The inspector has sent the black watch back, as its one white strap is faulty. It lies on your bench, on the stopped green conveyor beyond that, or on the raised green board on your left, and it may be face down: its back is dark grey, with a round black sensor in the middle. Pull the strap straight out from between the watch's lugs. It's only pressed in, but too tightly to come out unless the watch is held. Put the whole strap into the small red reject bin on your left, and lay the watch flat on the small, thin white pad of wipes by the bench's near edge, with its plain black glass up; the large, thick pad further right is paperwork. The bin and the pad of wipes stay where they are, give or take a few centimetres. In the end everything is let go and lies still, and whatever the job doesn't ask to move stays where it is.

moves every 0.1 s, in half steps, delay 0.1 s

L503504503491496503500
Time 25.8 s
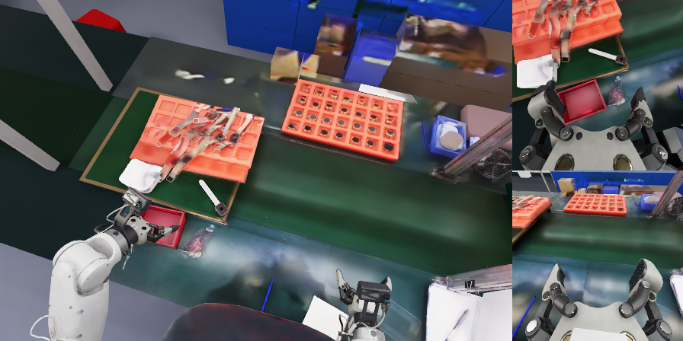C565 R575710274515528595599499484121e545686138 L434706315546559566584497445121e407692199

L506506504482494508500
L516502510475494513495
L517504513469490514495
L520502517471490514492e445492594
L520504517471490514495e428476602
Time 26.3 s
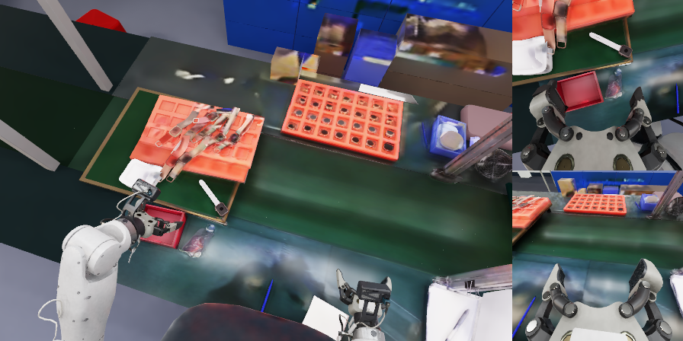C565 R575710274515528595599499484121e545686138 L436709316532579553590492456115e399690214

L517508513468492517493
L520508517467490515495
L514510516468490517492e399378641
L512512517468488519494e436378637
L509510522468486519492
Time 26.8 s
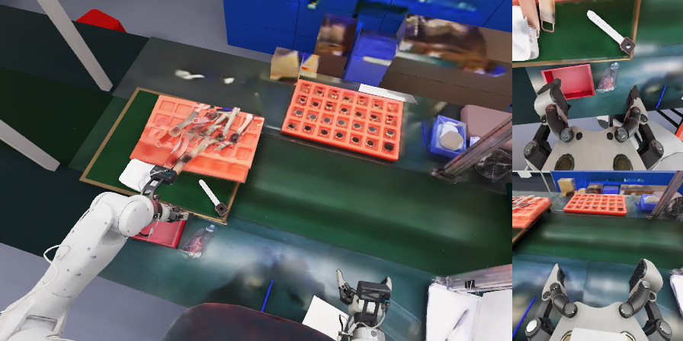C565 R575710274515528595599499484121e545686138 L441713319518595528595491470104e380671244

L513508525470484516494
L518506528471482516491
L518506530471482516493e538414601
L521504533473480513489
L523506537475476514492
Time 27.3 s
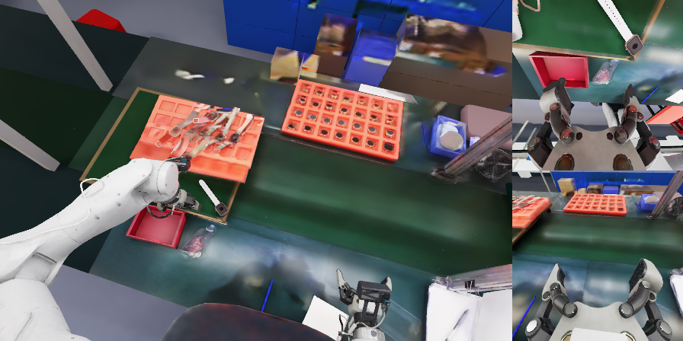C565 R575710274515528595599499484121e545686138 L446716324503600500599497489091e386651271

L532510532475474513488
L530512534478472511491
L533516537482468510486
L535520537486466509490
L536526532496464508487
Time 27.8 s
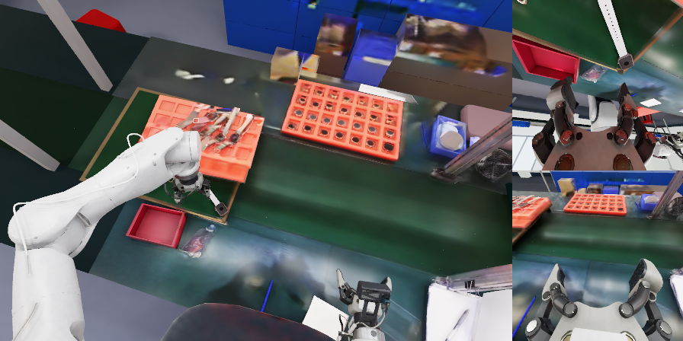C565 R575710274515528595599499484121e545686138 L455721331498598480598505517072e403641286

L529530530503460508491
L520518515501478504495e549408528
L508518525513470508500e547394522
L504522532520462510500e550402517
L495520525516468510500e539428510
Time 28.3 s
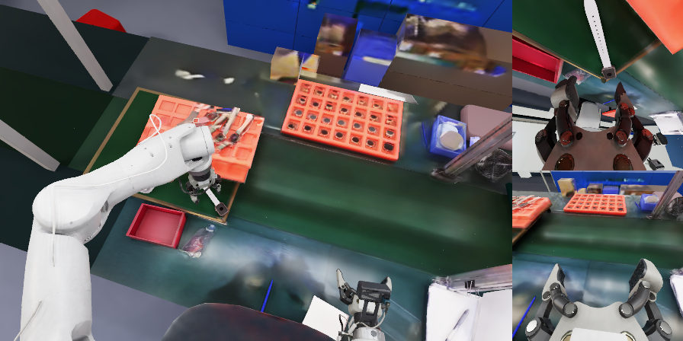C565 R575710274515528595599499484121e545686138 L462726334502598482593504537064e414632291

L492524521520468510500e523450505
L492524520521472508500e504474501
L497520505516480505500
L500516500509488501500
L503514497504494499500
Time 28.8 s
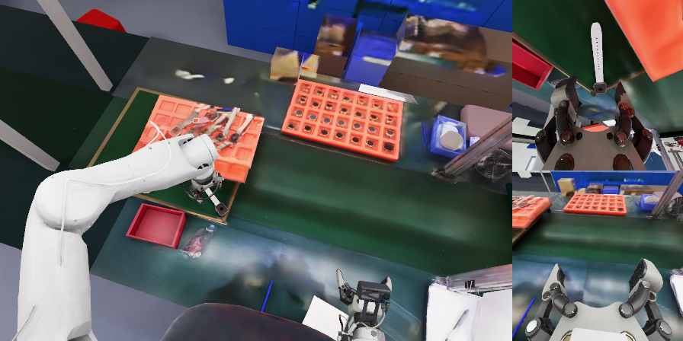C565 R575710274515528595599499484121e545686138 L462731338500600497582501557064e417625292

L502514499e516486503
L504512499502498499500e522480503
L495508504506496504500
L499510503505496503500
L503510497
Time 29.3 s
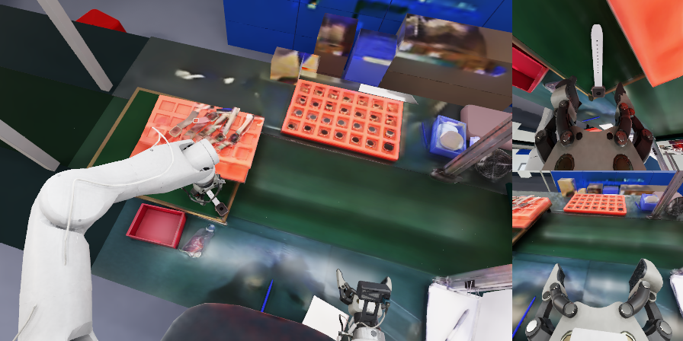C565 R575710274515528595599499484121e545686138 L462734339500600501580500560064e419624292

L501506497e515486501
Le515482501
L497496503
hold
hold
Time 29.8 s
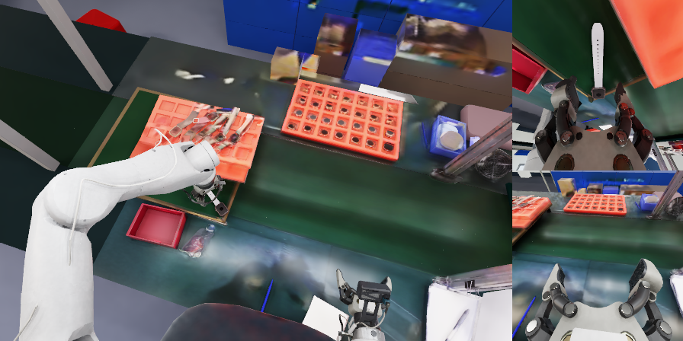C565 R575710274515528595599499484121e545686138 L463735338500600501580500560064e420623292

hold
hold
L499504498500500500493
L501508497500500500493
L501512497500500500495
L501510497e524488503
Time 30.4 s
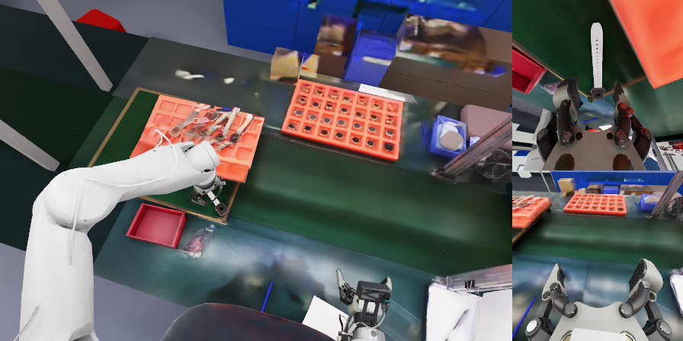C565 R575710274515528595599499484121e545686138 L463736338500600501580500560057e421623293

L499510498500498500492e528482501
L494508502501500502493
L496510501
L500506500
L499508498500500500492e519492500
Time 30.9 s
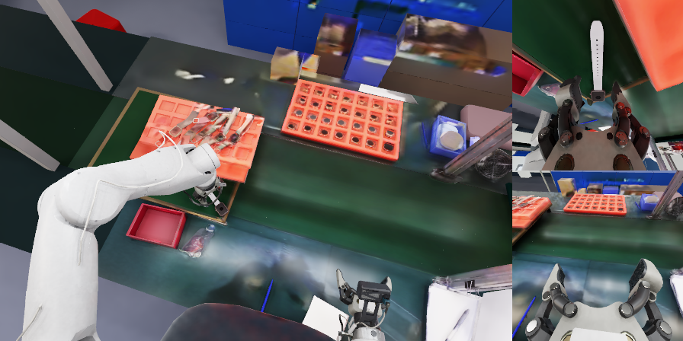C565 R575710274515528595599499484121e545686138 L463738338500600501580499560051e425622293

L499512498500500500492e523492501
L496510499501500502495
L498506501
L500508500
L500512500
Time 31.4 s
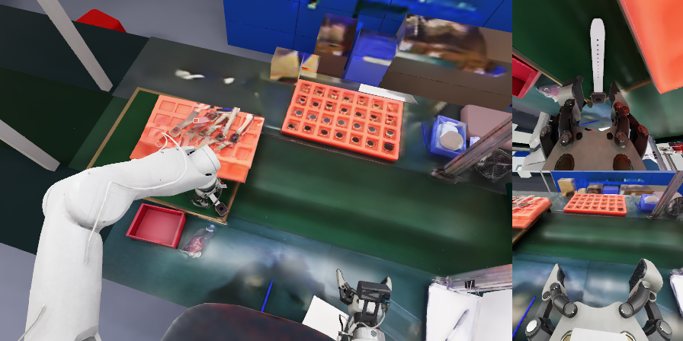C565 R575710274515528595599499484121e545686138 L463740337500600501580499560043e428621293

L500512500e519500500
L500510500e521496501
L496508501
L497508503
L498510501
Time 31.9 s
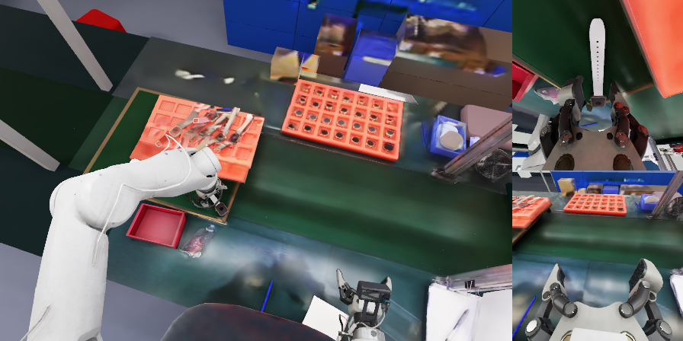C565 R575710274515528595599499484121e545686138 L463743337500600501580499560043e430622293

L499512498
L499512498
L500500500
L500500500
hold
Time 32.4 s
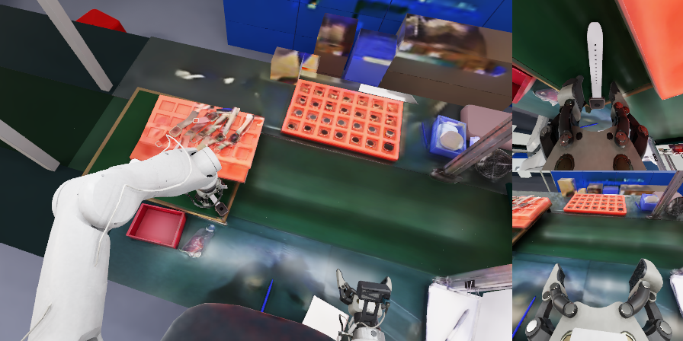C565 R575710274515528595599499484121e545686138 L463743338501600501580499560043e431623293

hold
L497502499500500500460
L497502499500500500460
L499502498500500500471
L500502500500500500485
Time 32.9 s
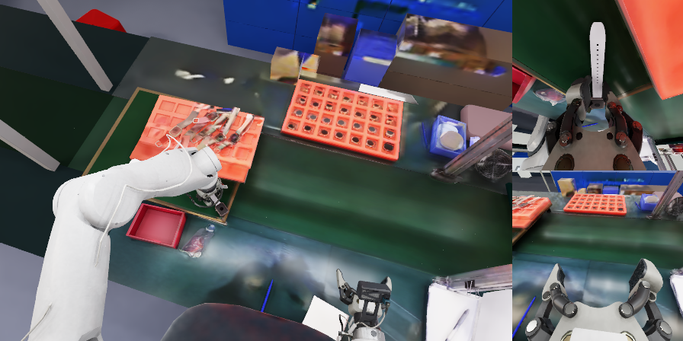C565 R575710274515528595599499484121e545686137 L463743338501600501580499560017e431622293

L500500500500500500485
L500500500500500500485
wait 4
R480496502504492499495 L503476495
R461492504508486497495 L505454490
R440494503510478499487 L510446486494498489490
R429492502512474498490 L515452482489498480490
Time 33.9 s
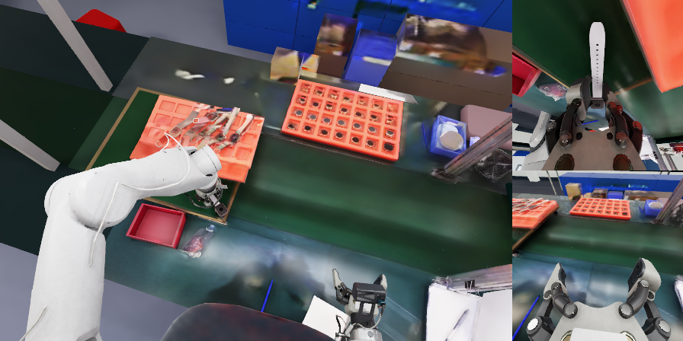C565 R568707275507522597600499493113e546685137 L464737335503600499580498560017e428618293

R441496500509480497494 L510464486490500482490
R439496501508480497489 L515468482489500480490
R429492502510476499490 L517468475486498477490
R435492500510478499493 L516472478489498478490
R435494500510480499489 L518472477489500480490e481486494
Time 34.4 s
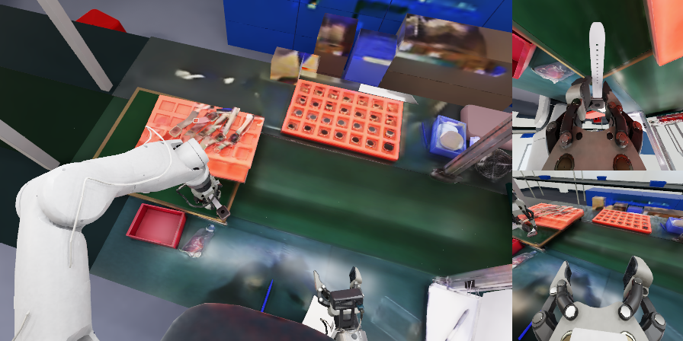C565 R552705276488513598599496513098e550684136 L467730329521597487578491562016e421614291

R429490502512478498490 L522470470487500479490e481488494
R434490503510478499494 L516472472487498481490
R434490503509478497490 L515474470487498479490
R430488504513476496490 L522472465486500477490
R435488502512478498494 L521476468489500478490
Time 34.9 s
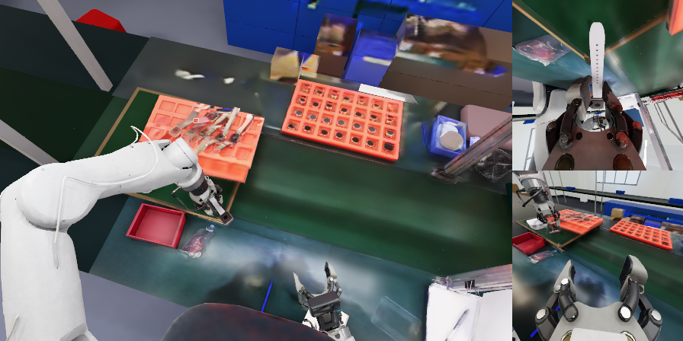C565 R534702277469503595595492531080e554685138 L472724320539589475576485563016e415613290

R436490504512478498489 L522474465489498478490
R430486504514476498490 L524472458484498476490
R441490505509478497494 L522474465487500479490
R441488505511478496492 L523476461487500479490
R432486505514474498492 L529472453483498474490
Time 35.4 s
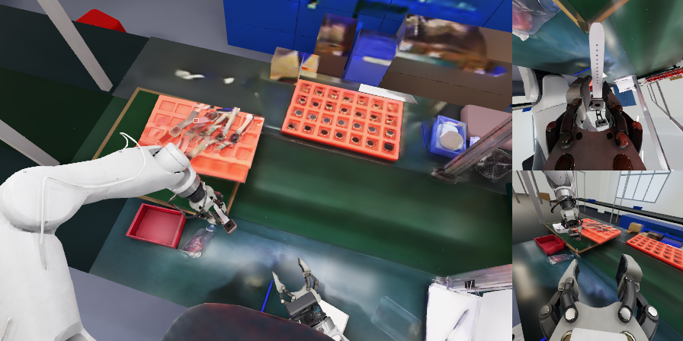C565 R518699277451494587587485548068e558690144 L478718310555576466572478566016e408614288

R449490504510480499495 L520478464487498481490e470518493
R453490509512478498500 L519478462487500479490e470520493
R444490510514474498500 L528470457483500474490
R459492509511482496500 L518480465488498483490
R469494508509484497500 L515482474491498484490
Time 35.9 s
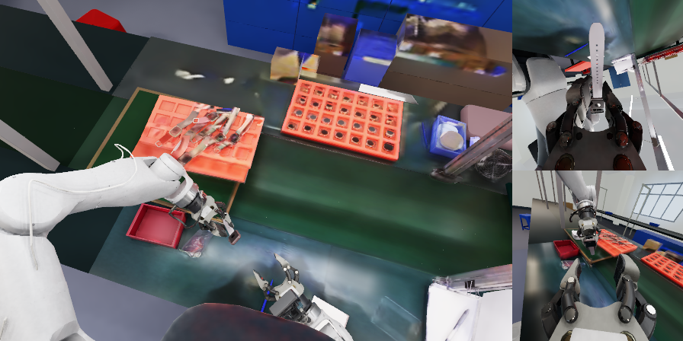C565 R505696279435487575576478562063e561695154 L483713300568560457567474570016e403618287

R471494507509482497500 L517478475490500482490
R478494509508486497500 L515482476489500487490
R482496508506488498500 L513484481492498488490
R485498505506490498500 L510486486494498489490
R489498506506492498500 L507490489496500493490
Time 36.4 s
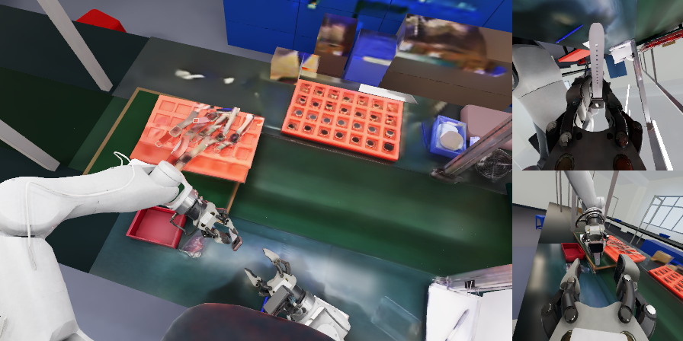C565 R499695281426484565567473569063e563698161 L487709294574548454563472572016e401621286

R491498505504494499500 L506490492496500493490
R491498505504494499500 L506490492496500493490e491512497
R491498503504494499500 L506490494496500493490
R493498504504494499500 L508488493496500493490
R493498504503494501500 L506490494498498494490
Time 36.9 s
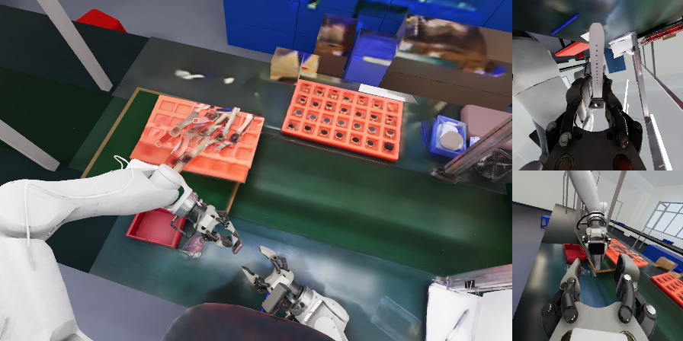C565 R497694282423482561563470572063e564699165 L488707292576542451562471573016e400622286

R495500504 L503494497
L502496499
L503496501
L503496501
L503496501
L501496504
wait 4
R486500509502498499495
R476500516502498499495
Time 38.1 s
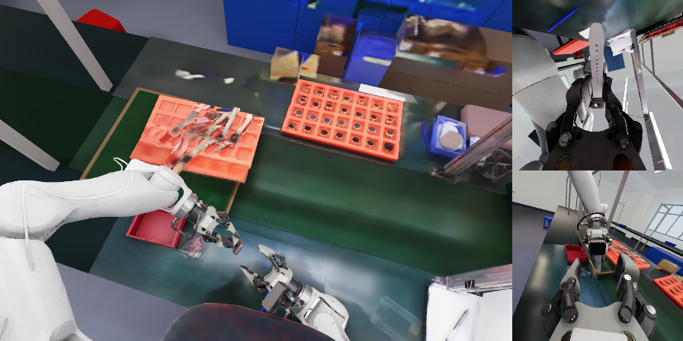C565 R495695283422482559562470573062e564700167 L488706292578541452561470573016e399623286

R475496519
R487498513
R489498510
R489500510
R487498511
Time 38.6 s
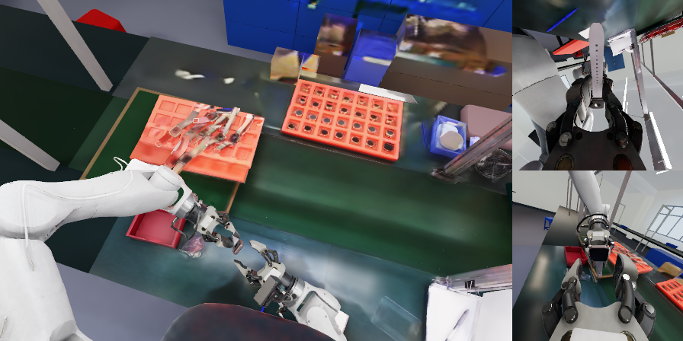C565 R491694286421481558561470573059e562701171 L488706292578541452561470573016e399623286

R489500512
R489500512
R489498512
R492498509
R497500503500500500460
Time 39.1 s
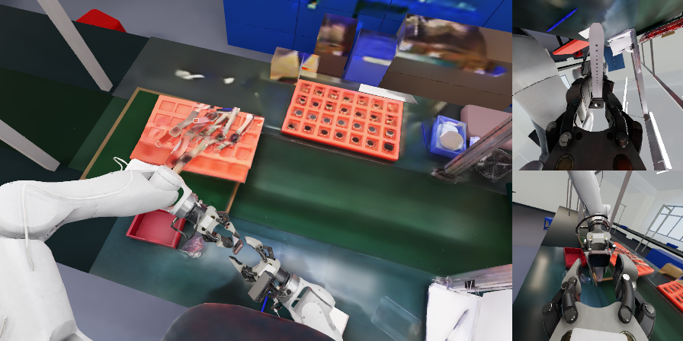C565 R488694288421481558561470573059e560702173 L488706292578541452561470573016e399623286

R501502502500500500460
R501500502500500500460
R500500500500500500465
R500502500500500500465
R500500500500500500465
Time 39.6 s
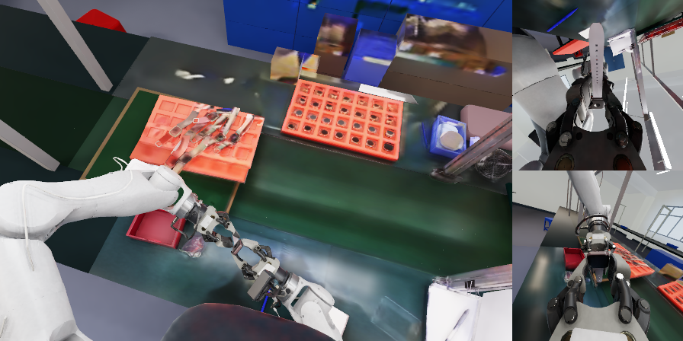C565 R488694288421481558561470573036e560702174 L488706292578541452561470573016e399623286

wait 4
L499506503
L497512505
L497518509
L497518509
L497518509
L499514503
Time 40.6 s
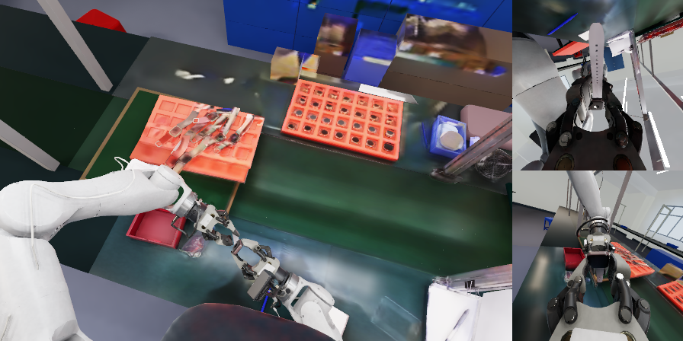C565 R488694288421481558561470573036e560702174 L488709294578541453561470574016e400625287

L499514503
L499514503
L499512503
L498508501
L499504498
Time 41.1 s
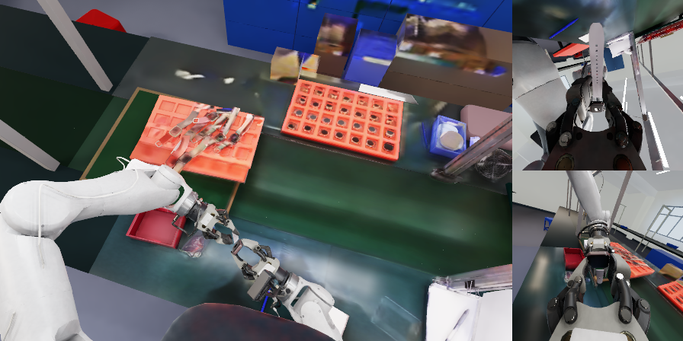C565 R488694288421481558561470573036e560702174 L487711295578541453561470574016e401626287

L499504496
L499504496
L499504496
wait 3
R506500494497500492490 L489500506501498508490
R511498488495500485490 L477498514502494514490
R522502482489498474490 L466496519506492517490
R527508480487496466490 L461500517506492517490
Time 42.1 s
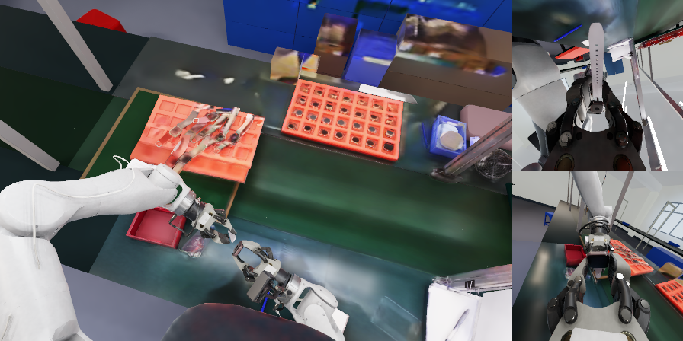C565 R489694286419492558557467576036e563701172 L483712296575549455561474575016e399623286

R537510477488496464490 L459502516506492517490
R540516474488496464490e569478498 L459504516504492518490
R547522470487496462490e585470502 L453506518503492516490
R550528467489494459490 L449508517505492515490e463494476
R554530465489494459490 L444512516506492517490e460498473
